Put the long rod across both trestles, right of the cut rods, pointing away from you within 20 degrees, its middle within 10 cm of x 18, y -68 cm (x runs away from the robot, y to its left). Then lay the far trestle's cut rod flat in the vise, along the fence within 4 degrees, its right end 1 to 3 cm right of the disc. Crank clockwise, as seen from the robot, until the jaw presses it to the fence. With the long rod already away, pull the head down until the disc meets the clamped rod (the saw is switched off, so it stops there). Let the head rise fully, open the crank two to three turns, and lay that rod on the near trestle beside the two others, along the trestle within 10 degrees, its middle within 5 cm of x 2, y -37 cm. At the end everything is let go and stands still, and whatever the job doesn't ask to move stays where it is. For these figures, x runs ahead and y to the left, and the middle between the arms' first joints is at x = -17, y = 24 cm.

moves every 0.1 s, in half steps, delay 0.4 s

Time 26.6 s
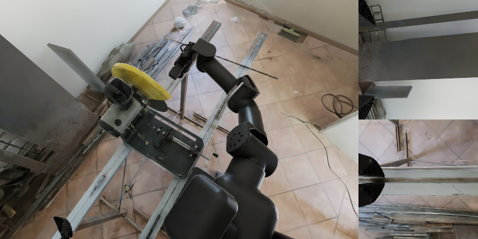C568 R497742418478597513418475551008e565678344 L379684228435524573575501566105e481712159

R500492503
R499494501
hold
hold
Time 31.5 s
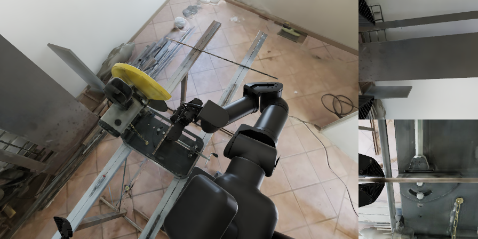C568 R493726338470594518420465548008e592671338 L379684228435524573575501566105e481712159

R503524500499500499492
R504524501
R503524500497502495492
R501530499497500495492
R499530501497500495492 Le499496486
R501532501495502493492 Le499494483
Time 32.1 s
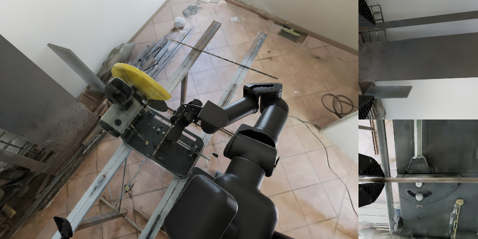C568 R493729338470594518419465548008e592672338 L379684228435524573575501566105e481712159

R500530503497502495492 L498502496
R499530501497500495492
R500524500
R500520500
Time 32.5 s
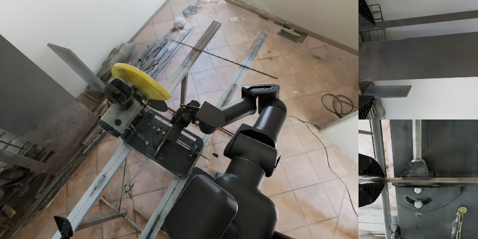C568 R494734338473595516418469549008e591674337 L379684228436524573575501566105e481712158

R500512500500500500514e504512490
R501506501500500500512
R501504501499502499510
hold
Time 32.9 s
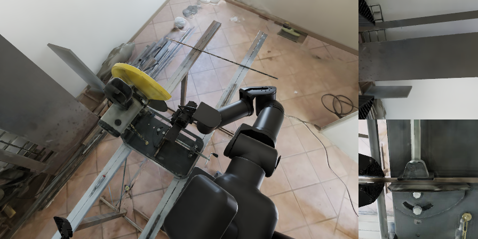C568 R493739338476596514417472549008e589676337 L379684228436524573575501566105e481711158

hold
hold
hold
R508500509
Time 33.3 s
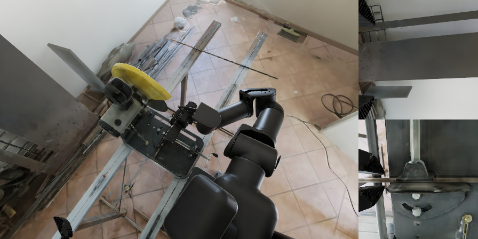C568 R493740338476596514417472549019e590678336 L379684228436524573575501566105e481711157

R514500520
R519498527
R517498529 Le501496487
R517498529 Le499494486
R517498529
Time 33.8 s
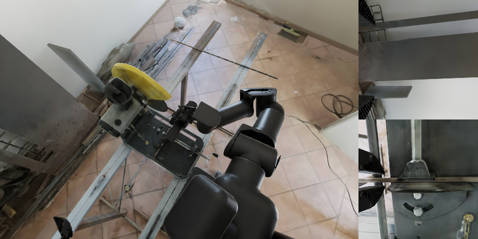C568 R494740338476596514418472549020e590677336 L379684228435524573575501566105e481711157

R516496530
R510498519
R510502519
R513504522
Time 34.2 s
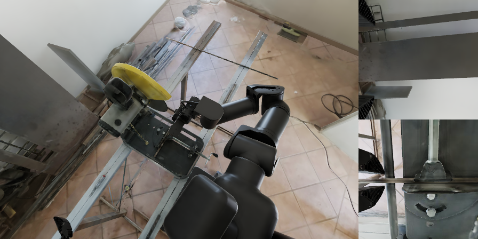C568 R497740344476596513417473549020e595673336 L379684228435524572575501566105e481711156

R517506529
R516506527
R517506526
R511504518
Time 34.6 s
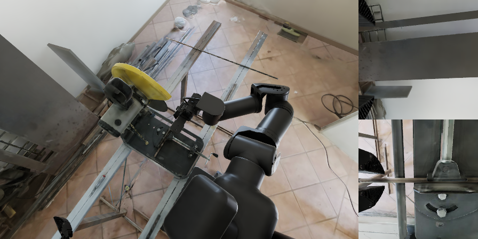C568 R499740348476596514417473549020e597671335 L379684228436524573575501566105e481711156

R506502508500500500480 Le499496489
R501500501500500500480 Le499496489
R500500500500500500488
R500500500500500500492
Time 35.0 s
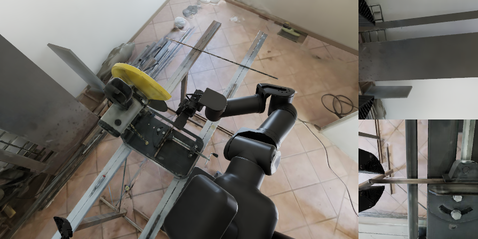C568 R502741352476596514417473549020e600670332 L379684228436524573575501566105e481711156

R500500500500500500492
R500500500500500500492
R492498491
R486496480
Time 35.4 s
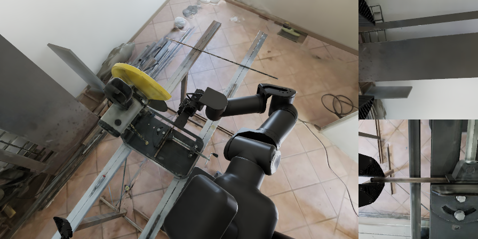C568 R503741353476596514417473549008e601670332 L379684228435524572575501566105e481710154

R483494471
R483492471
R481492473
R481492473
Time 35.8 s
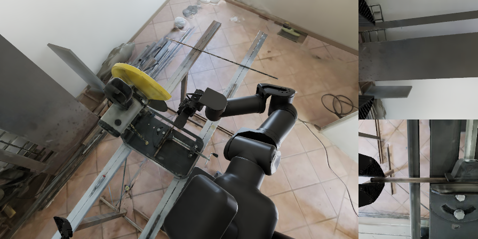C568 R502741352477596514418473550008e600671333 L379684228436524573575501566105e481710154

R488492481
R488496481
R485498478
R483498471
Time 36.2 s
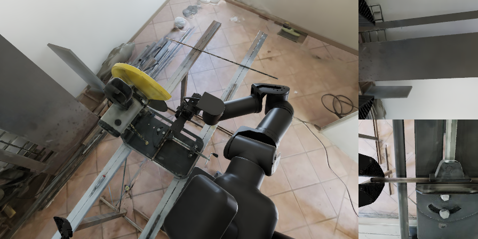C568 R499741347477596514418473550008e597671335 L379684228436524573575501566105e481710154

R483496474
R484498475
R486498480
R488498481
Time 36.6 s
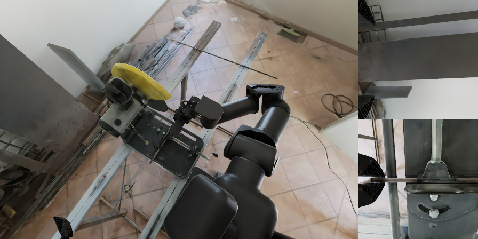C568 R497740343477596514418473550008e594673336 L379684228436524573575501566105e481710154

R488498484 Le499496489
R491498486 Le499496489
R494498492500500503514 L499502499500500500460
R497496497500500503514 L500502500500500500460
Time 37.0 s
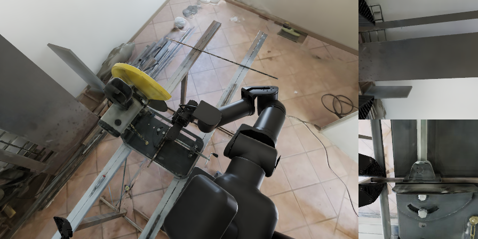C568 R495740339477596514417473550008e591675337 L379684228436524573575501566105e481710154

R499498499500500500512 L501500501500500500460
R500500497499500499505 L501500501500500500460
L501500501500500500467
L501500501500500500477
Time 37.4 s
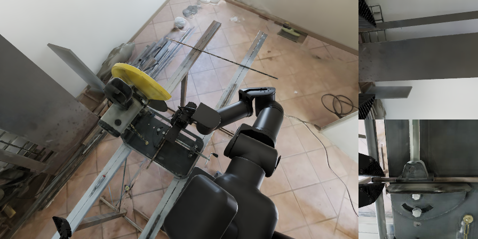C568 R493740338476596514418472550013e589677336 L379684228435524572575501566093e481709153

L500498500500500500488
L500498500
hold
hold
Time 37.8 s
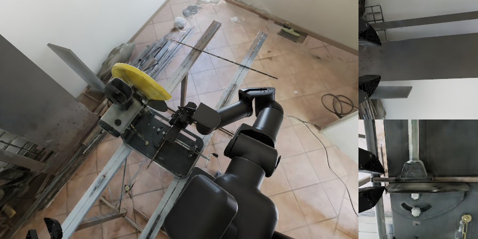C568 R493740337476596514418472549021e589677336 L379684228435524572575501566044e481709153

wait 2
R501494501501500501500
R502490504
R502488504503498503500
R500486503
R500488500
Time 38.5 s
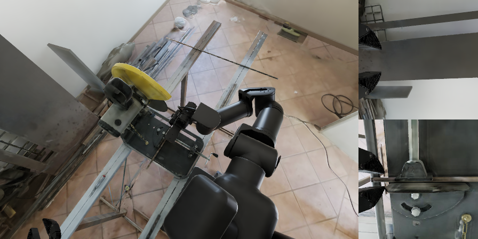C568 R493740337476596514418472550021e589677336 L379684228435524572575501566036e481709153

R499488501500500503500
R499488501
R501486501503498503500
R500488500
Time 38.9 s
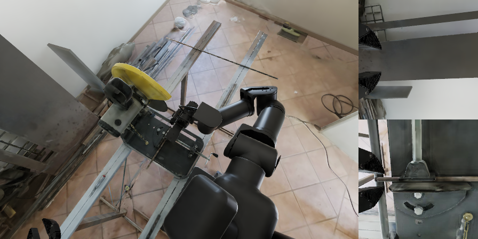C568 R494738338475596515418471549021e590676337 L379684228435524572575501566036e481709153

R500488500502500504500
R499488501
R500488503
R499488501
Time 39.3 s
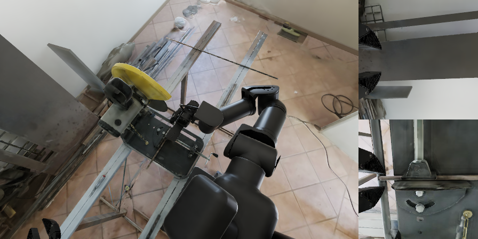C568 R494737339474595515418470549021e591674337 L379684228435524572575501566036e481709153

R499488501503498503500
R500490500
R500494497
R499494499e502506494
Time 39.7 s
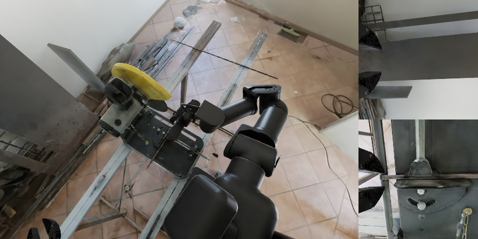C568 R494736339473595515419469550021e592673337 L379684228435524572575501566036e481709153

R499494499
R497496500
hold
hold
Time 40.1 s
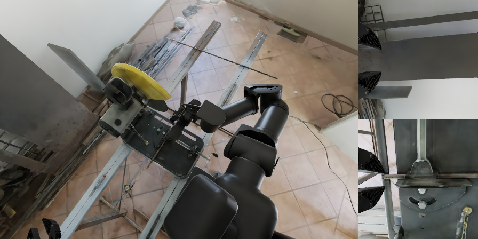C568 R495734339472595516419468549021e593673337 L379684228435524572575501566036e481709153

hold
hold
R500502500e503502497
R501506508499498499500e505504494
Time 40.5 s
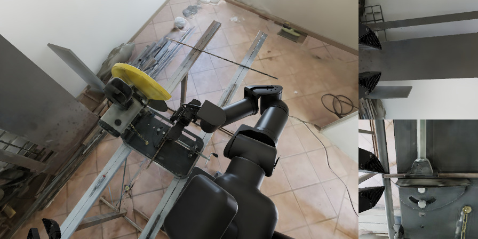C568 R494734339472595516419468549021e593673336 L379684228435524572575501566036e481709153

R504514520497496497500e511504491
R508522534496498496500e516504488
R512526540494498498500e519504485
R517524547491498498500e523504480
R527522554490498499500e528502477
R532516558490500502500e531500474
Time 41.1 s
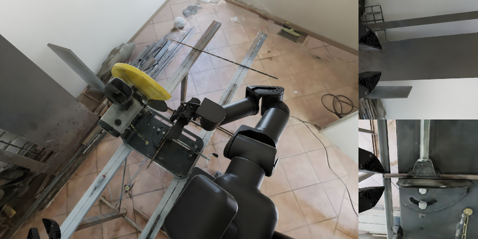C568 R494735340472595515417469547021e594674335 L379684228435524572575501566036e481709153

R540510560488502505500e532496473
R542500561488502508500e534494474
R546492562491504510500e531492474
R546484557491504513500e531490474
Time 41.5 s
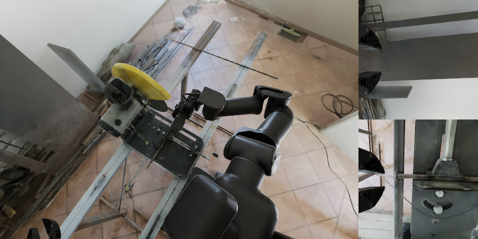C568 R498740349473596506415473545021e599674331 L379684228435524572575501566036e481709153

R546480551492504512500e528488477
R541478547496504510500e522490482
R532480536499504510500e519492485
R520488523499504507500e512494489
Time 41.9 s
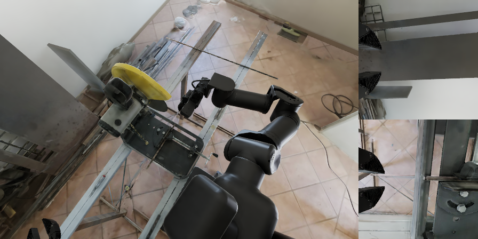C568 R505739359466594497417471547021e605673326 L379684228435524572575501566036e481709153

R512498511e504498496
R504502504
hold
hold
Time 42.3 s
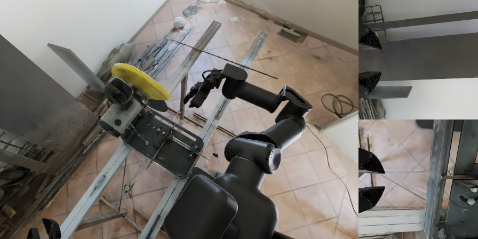C568 R511735367458591495420466549021e610671323 L379684228435524572575501566036e481709153

hold
L505504510500502500500e501500499
L519512533503510497500e501500499
L541528566504518493500e501498496
L564544594505526486500e502498494
L589556616507532480500e502498494
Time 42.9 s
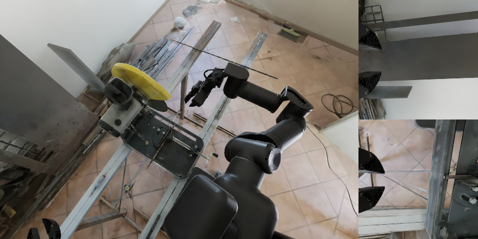C568 R512735367458590495420465550021e610671322 L379684228435524572575501566036e481709153

L613564626508536475500e504498493
L641576630508540470500e508498491
L666578626509542463500e509496490
L691580616510542455500e512496487
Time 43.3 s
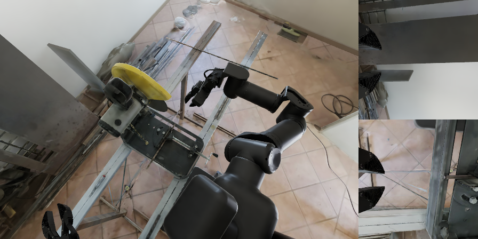C568 R512735367458590495420465550021e610671322 L389689243448525582583493555036e481709152

L706580597510540450500e515496486
L717578578507538444500e516496485
L723572556502534440500e516494485
L723566535496530438500e517494483
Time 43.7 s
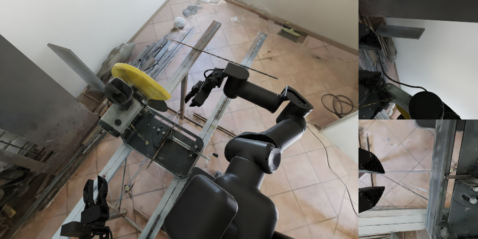C568 R512735367458590495420465550021e610671322 L419702269480526594591470528036e482708150

L718560514490526435500e517494483
L708552497486522437500e517492481
L694548483484520440500e517492481
L680542472481518443500e516492482
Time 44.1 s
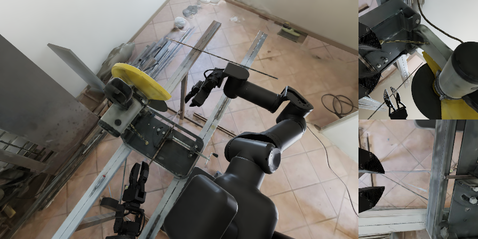C568 R512735367458590495420465550021e610671322 L463715284514522597575434504036e485707147

L659536465478514449500e516492482
L635528462479512457500e515492484
L610522464482512466500e512492487
L579516471487508475500e508494491
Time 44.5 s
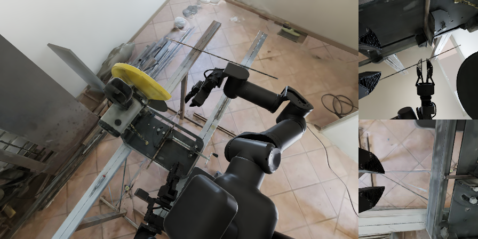C568 R512735367458590495420465550021e610671322 L504724284538519591540408502036e488706144

L548510481491504486500e505496494
L521506492494502495500e503498497
L505502497
hold
